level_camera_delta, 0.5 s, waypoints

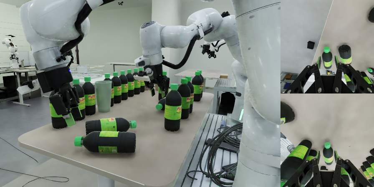R 92 215 939, 16 96 21, -79 0 62, 57. L -206 211 564, 27 96 -1, 2 0 100, 56. Camera 315, 0 22 98, 100 -1 0

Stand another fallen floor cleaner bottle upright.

R498512497499495500499 L493514494500500501499
